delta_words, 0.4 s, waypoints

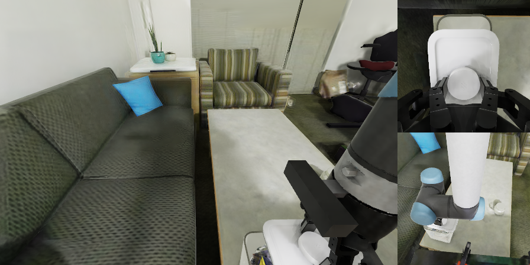R 204 316 125, -1 100 0, -1 0 100, 47. Camera 529, 0 55 84, 100 1 0

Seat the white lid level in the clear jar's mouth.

R left 29 down 6 away 2 tipaway 0 close 40
